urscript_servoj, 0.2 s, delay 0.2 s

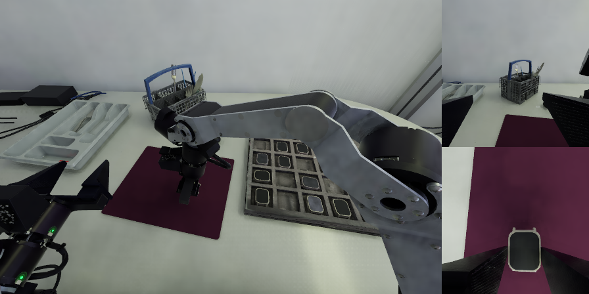R joints 53 128 102 -51 -4 -30, 279 96 60, 4 20 -98, 99 -13 1, 39. L joints 3 0 0 -1 1 -1, 241 296 202, 100 1 -4, 1 -100 2, 88. Camera 32 8 481, 69 1 -73, 1 -100 -1
servoj([0.9264, 2.2409, 1.7805, -0.8952, -0.0703, -0.5200]) # right
rq_move(143) # right
servoj([0.0579, -0.0027, 0.0010, -0.0174, 0.0142, -0.0182]) # left
rq_move(0) # left

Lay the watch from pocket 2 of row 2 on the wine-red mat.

servoj([0.9345, 2.3454, 1.7955, -0.8272, -0.0911, -0.5912]) # right
rq_move(174) # right
